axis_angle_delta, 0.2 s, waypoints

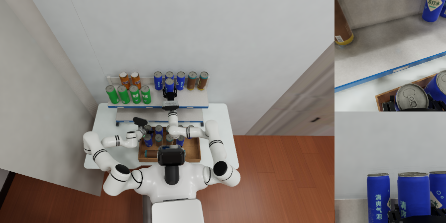R 585 -22 388, 100 3 0, 3 -100 0, 56. L 409 147 129, 54 -21 -82, -36 -93 0, 61. Camera -150 29 1319, 51 -2 -86, -5 -100 0

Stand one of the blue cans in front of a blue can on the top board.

right position: 0.0 0.0 0.0; gripper: 6.2
left rotation: -0.25 0.76 0.59 0.1; gripper: 2.1
